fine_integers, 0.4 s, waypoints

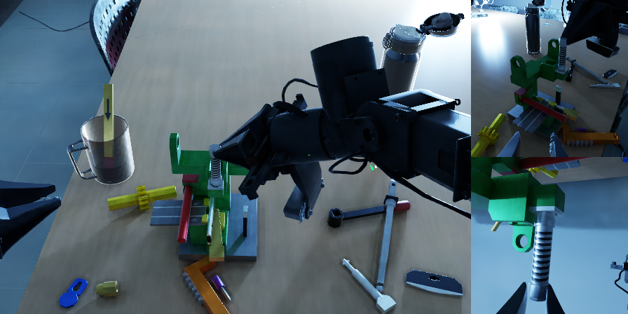R 407 -7 207, 34 80 -49, -93 38 -2, 13. L 327 193 195, 54 -83 -11, -84 -54 -4, 21. Camera -58 -41 600, 75 3 -65, 5 -100 0
40726,-744,20693,-12139,17862,6867,1257,32733,19337,19473,17203,-9756,15677,2096

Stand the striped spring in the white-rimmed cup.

40624,-672,19921,-12220,17853,6890,0,32739,19344,19486,17200,-9755,15671,2002
